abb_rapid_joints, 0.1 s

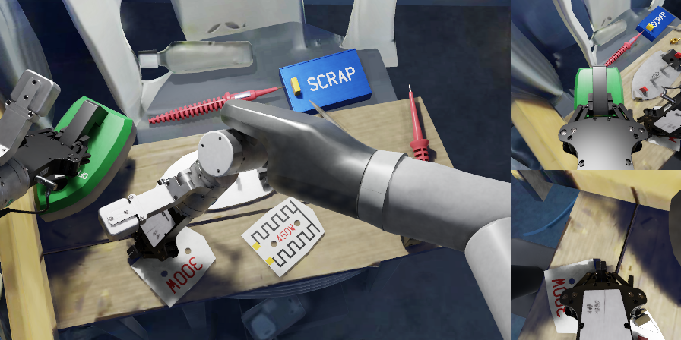R joints 65 1 -93 -53 36 11 51, 392 187 74, -22 66 -72, 95 32 1, 0. L joints -69 65 81 -93 -69 35 -17, 535 233 196, 54 -46 -71, -65 -76 0, 22. Camera 124 68 1119, 32 -7 -95, -22 -97 0
T_ROB_R: MoveAbsJ [65.5,1.5,-93.4,-53.2,35.6,10.9,51.0], vmax, fine, tool0;
T_ROB_R: g_MoveTo 0.0;
T_ROB_L: MoveAbsJ [-69.2,64.6,80.8,-93.5,-69.4,35.1,-16.8], vmax, fine, tool0;
T_ROB_L: g_MoveTo 21.9;

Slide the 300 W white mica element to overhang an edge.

T_ROB_R: MoveAbsJ [65.2,3.6,-93.9,-57.7,35.3,11.6,50.2], vmax, fine, tool0;
T_ROB_L: g_MoveTo 0.0;
